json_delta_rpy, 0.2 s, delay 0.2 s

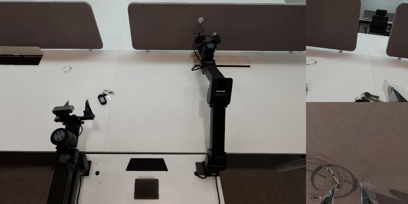R 739 -316 151, 100 5 -1, 2 -55 -83, 26. L 243 311 196, 100 4 5, 4 -99 10, 86. Camera -135 -25 864, 50 0 -87, 0 -100 1

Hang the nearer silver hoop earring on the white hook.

{"right": {"position": {"x": -22.5, "y": -1.6, "z": 0.0}}}
